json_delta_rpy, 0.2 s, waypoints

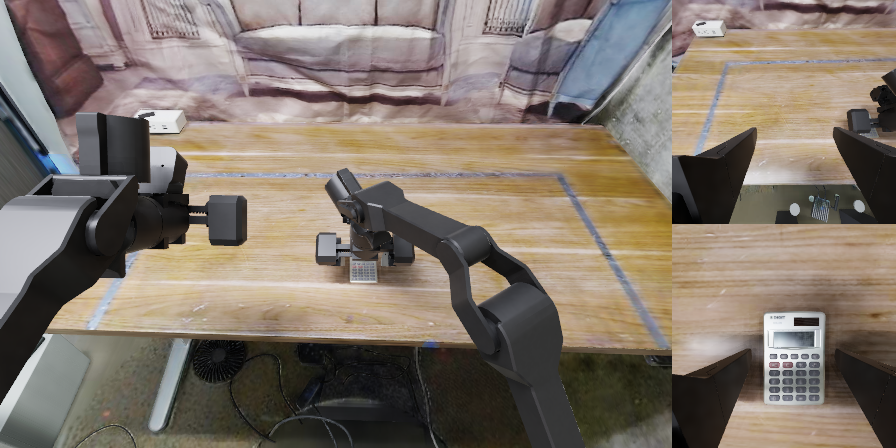R 464 -5 16, 31 0 -95, 1 -100 0, 77. L 353 246 260, 74 -1 -67, -1 -100 0, 72. Camera -13 25 630, 69 4 -72, 3 -100 -2

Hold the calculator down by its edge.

{"right": {"position": {"x": 0.7, "y": -2.3, "z": 14.7}, "rotation": {"roll": 2.3, "pitch": 1.3, "yaw": -2.3}}, "left": {"position": {"x": 31.2, "y": -61.3, "z": -67.8}, "rotation": {"roll": -3.5, "pitch": 2.4, "yaw": -12.1}, "grip": 0.00}}
